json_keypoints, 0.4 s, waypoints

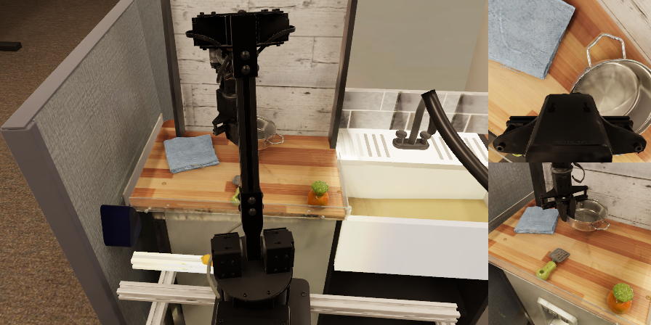R 340 56 62, 1 -1 -100, 71 -71 2, 5. Camera -325 -19 523, 78 7 -62, 8 -100 -1
{"arm": {"points": [338.7, 57.3, 182.1, 331.2, 64.4, 61.9, 349.0, 46.7, 62.4]}}

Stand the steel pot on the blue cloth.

{"arm": {"points": [317.6, 118.8, 181.8, 316.5, 119.2, 61.4, 334.2, 110.0, 62.9]}}
